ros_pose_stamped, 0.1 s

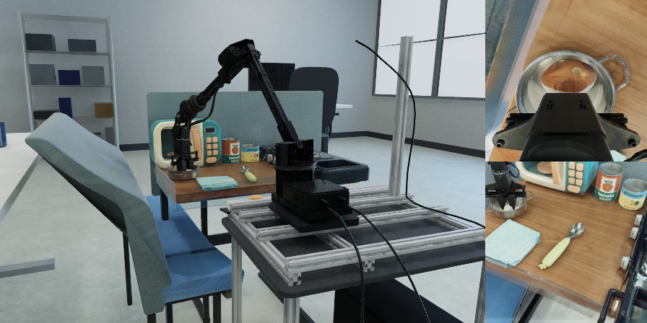R 341 188 22, 1 0 -100, 48 -88 0, 15. Camera -755 377 278, 93 -31 -20, -32 -95 0
pose: {position: {x: 0.3414, y: 0.1881, z: 0.0219}, orientation: {x: 0.968, y: 0.249, z: 0.004, w: 0.001}}
gripper: {position: 0.0150}

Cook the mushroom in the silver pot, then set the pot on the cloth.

pose: {position: {x: 0.3411, y: 0.1880, z: 0.0215}, orientation: {x: 0.968, y: 0.249, z: 0.004, w: 0.001}}
gripper: {position: 0.0084}
